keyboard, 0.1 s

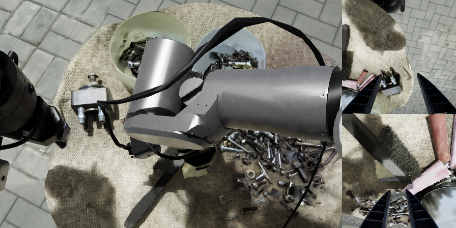R 67 717 207, 25 97 5, -23 1 97, 29. L -218 623 192, 0 100 0, -98 0 21, 69. Camera 767, 0 94 35, 100 0 0

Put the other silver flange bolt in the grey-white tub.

R> f1 x29
